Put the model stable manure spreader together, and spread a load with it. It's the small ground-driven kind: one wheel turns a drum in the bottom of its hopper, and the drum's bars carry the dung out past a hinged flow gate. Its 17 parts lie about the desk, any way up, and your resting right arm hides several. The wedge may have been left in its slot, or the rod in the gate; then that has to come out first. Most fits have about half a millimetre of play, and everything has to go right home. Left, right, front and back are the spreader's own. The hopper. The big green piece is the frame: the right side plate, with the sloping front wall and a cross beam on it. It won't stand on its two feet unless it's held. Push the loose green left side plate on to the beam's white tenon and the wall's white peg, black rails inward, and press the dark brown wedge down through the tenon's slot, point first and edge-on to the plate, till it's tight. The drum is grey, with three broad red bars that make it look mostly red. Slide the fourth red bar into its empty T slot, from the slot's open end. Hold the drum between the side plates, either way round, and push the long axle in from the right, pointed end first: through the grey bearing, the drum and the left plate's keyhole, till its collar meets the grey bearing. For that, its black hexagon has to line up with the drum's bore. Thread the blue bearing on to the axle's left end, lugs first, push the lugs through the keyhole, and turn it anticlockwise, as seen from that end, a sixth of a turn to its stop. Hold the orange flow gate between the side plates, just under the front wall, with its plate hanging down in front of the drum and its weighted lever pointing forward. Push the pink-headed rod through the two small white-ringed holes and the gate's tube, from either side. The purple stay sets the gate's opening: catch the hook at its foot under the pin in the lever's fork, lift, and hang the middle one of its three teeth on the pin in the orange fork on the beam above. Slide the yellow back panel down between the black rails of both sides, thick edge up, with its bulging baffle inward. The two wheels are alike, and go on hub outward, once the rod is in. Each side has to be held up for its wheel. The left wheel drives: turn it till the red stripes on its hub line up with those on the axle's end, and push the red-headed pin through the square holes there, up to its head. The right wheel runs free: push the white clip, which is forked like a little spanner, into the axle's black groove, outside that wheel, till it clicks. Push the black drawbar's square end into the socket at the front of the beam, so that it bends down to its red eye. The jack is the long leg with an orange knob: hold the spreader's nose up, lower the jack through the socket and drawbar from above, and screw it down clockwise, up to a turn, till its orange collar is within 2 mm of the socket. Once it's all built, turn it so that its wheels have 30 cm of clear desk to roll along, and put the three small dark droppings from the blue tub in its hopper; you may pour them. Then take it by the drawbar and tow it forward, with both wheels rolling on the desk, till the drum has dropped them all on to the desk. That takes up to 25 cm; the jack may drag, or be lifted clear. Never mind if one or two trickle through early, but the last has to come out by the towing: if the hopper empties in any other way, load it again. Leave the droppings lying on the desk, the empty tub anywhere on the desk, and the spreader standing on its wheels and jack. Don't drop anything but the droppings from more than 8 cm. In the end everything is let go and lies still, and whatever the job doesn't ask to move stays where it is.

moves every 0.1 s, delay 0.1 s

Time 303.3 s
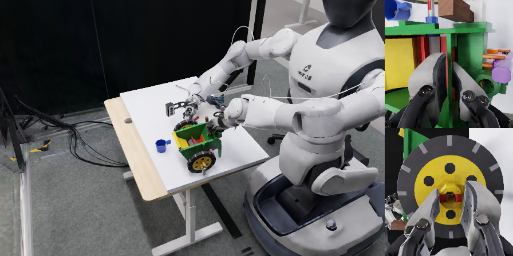C539 R495724523479508403498600509023e566668601 L519708500452576544587537532004e590628412

hold
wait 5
R502501496
R503501492
R504502490
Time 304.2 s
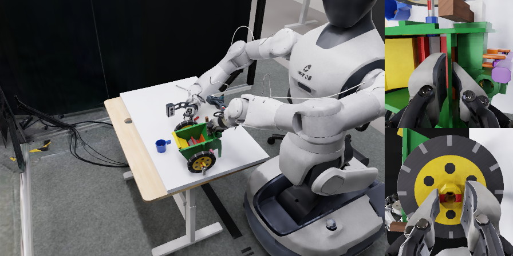C539 R496724521478508403498600509023e566668601 L519708500452576544587537532004e590628412

R503502490
R503501493500500501490
R502501494
R502501494
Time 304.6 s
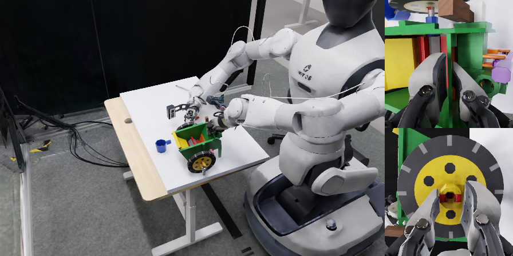C539 R497724518478508403498600509023e566669601 L519708500452576544587537532004e590628412

R502501493
R502501494
R502501494
R502501494
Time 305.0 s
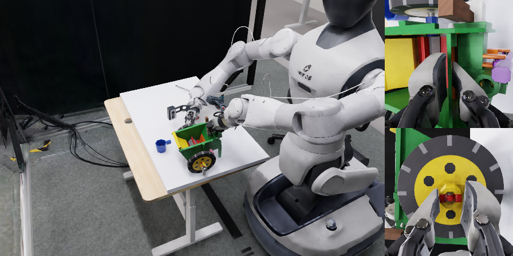C539 R497725516478508403497600509023e566669601 L519708500452576544587537532004e590628412

R502500495
R502500496
R502500497
R502500498 L501499502
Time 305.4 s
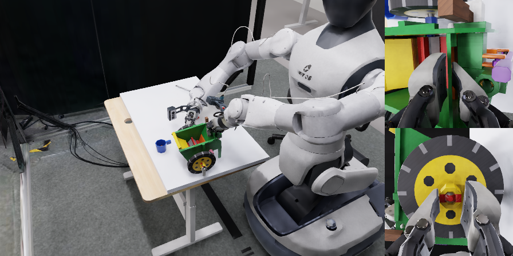C539 R497725516478508403497600509023e566669600 L519709499452576543587537533004e590628412

R502500498
R502500498
R502500498
R502500498
R501500498
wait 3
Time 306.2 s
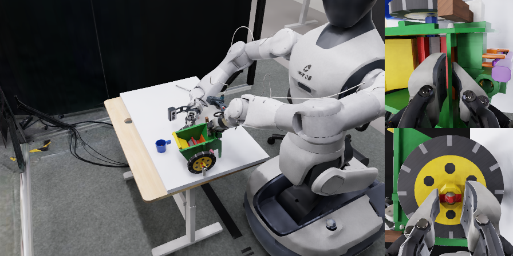C539 R498725515478508403497600509023e566669600 L519709499452576543587537532004e590628412

hold
R500500500500500500514
R499500500500500500509
R499500500500500500507
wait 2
